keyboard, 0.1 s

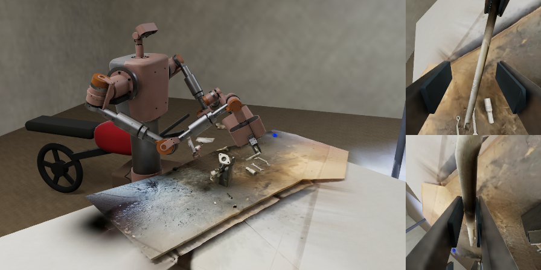R 252 654 1578, 45 88 14, -88 46 -10, 13. L 240 638 1688, 55 69 -48, -84 45 -31, 50. Camera 865, 0 34 94, 100 0 0

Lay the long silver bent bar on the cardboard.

R> d1 r12 w13 k2 q4 x13
